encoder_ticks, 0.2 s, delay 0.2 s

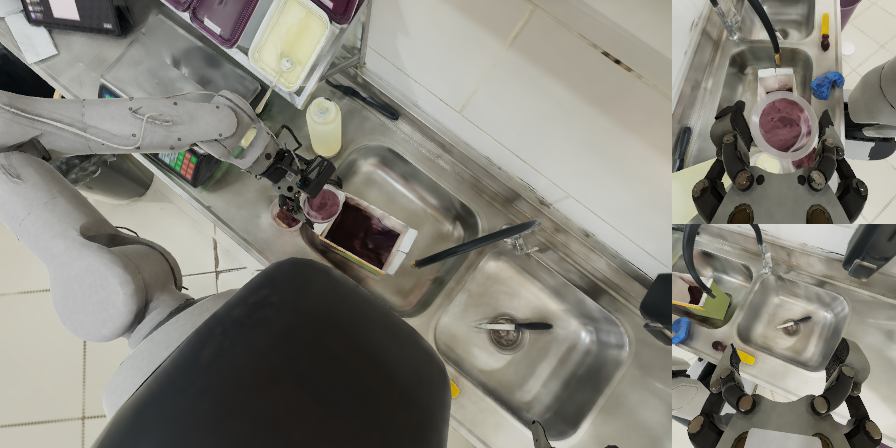R joints -125 -62 167 -130 2 -39 78, 252 -448 242, 76 31 -58, 38 -93 0, 121. L joints 154 4 -144 -126 29 -40 -8, 294 141 201, 10 -83 -55, -99 -10 -3, 89. Camera 182 22 936, 13 11 -99, 64 -77 0
627,1339,3946,574,2075,1604,2940,121,3805,2091,413,609,2380,1595,1960,89

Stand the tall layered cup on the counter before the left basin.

627,1339,3946,574,2075,1604,2940,121,3692,2327,682,606,2585,1657,2185,64
